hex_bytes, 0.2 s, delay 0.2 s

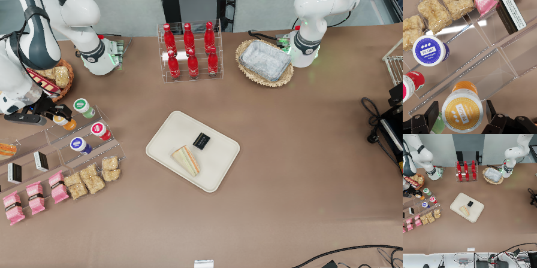R -586 825 415, 0 100 0, -99 0 10, 70. Camera 1051, -4 92 38, 100 4 0

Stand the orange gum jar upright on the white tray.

8047FD7FF800800800D2F
